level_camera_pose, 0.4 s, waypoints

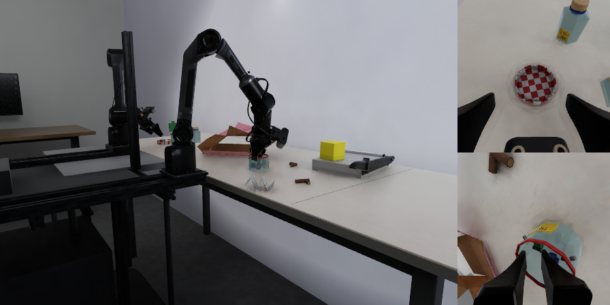R 107 226 1131, 1 84 55, -27 53 -80, 20. L -407 206 1736, 52 71 47, 66 2 -75, 98. Camera 271, 0 18 98, 100 1 0
R527556533501584555473553420020 L398552684552571547566502425098

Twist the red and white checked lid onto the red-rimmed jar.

L406556686556569545564499423100
